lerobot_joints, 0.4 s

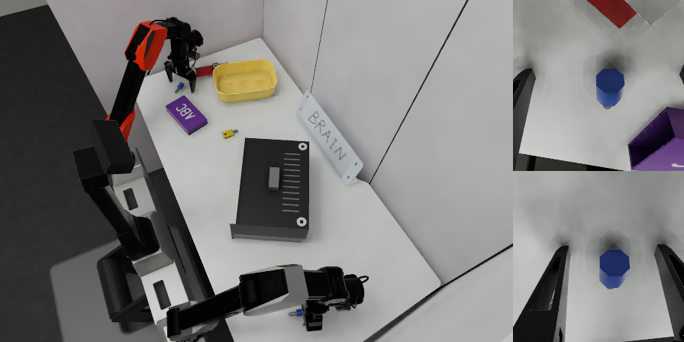R joints -19 130 -97 65 -1 5, 315 -449 18, -14 6 -99, -35 -94 -1, 55. L joints 32 136 -110 73 0 -2, 313 521 19, -12 -7 -99, 51 -86 0, 102. Camera 107 -571 1157, 23 45 -86, 90 -45 0
{"right_j1.pos": -19.1, "right_j2.pos": 130.2, "right_j3.pos": -96.8, "right_j4.pos": 65.1, "right_j5.pos": -1.2, "right_j6.pos": 4.7, "right_grip.pos": 54, "left_j1.pos": 31.5, "left_j2.pos": 135.8, "left_j3.pos": -110.2, "left_j4.pos": 72.8, "left_j5.pos": 0.2, "left_j6.pos": -2.3, "left_grip.pos": 99}

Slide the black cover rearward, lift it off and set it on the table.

{"right_j1.pos": -18.6, "right_j2.pos": 129.4, "right_j3.pos": -103.7, "right_j4.pos": 73.0, "right_j5.pos": -1.0, "right_j6.pos": 4.8, "right_grip.pos": 54, "left_j1.pos": 28.8, "left_j2.pos": 134.7, "left_j3.pos": -118.4, "left_j4.pos": 82.6, "left_j5.pos": 1.2, "left_j6.pos": 2.8, "left_grip.pos": 100}
